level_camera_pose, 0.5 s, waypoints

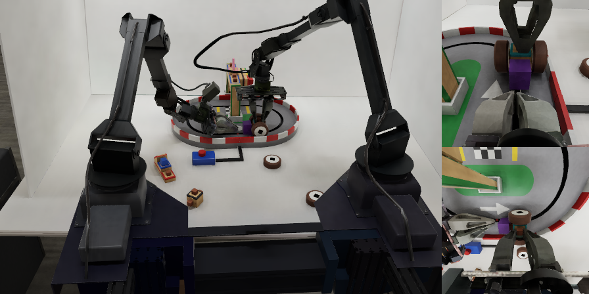R 121 634 1140, -1 100 0, 100 1 8, 13. L 43 673 1145, 90 43 8, 10 -1 -100, 0. Camera 713, 0 55 84, 100 0 0
R530658535499600500600501508013 L511668536590543508510499400000

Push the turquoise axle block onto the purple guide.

R530658535499600500600501508000 L512667536591542508509500400000
